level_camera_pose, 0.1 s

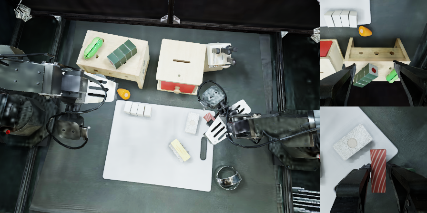R 176 665 122, -21 95 25, 76 0 65, 23. L -162 514 186, 3 97 26, -99 0 13, 61. Camera 728, 0 97 25, 100 0 0
R544666281479595525576500565023 L459628297503597526401500513061

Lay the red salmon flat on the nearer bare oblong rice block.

R540664280483594529586500550017
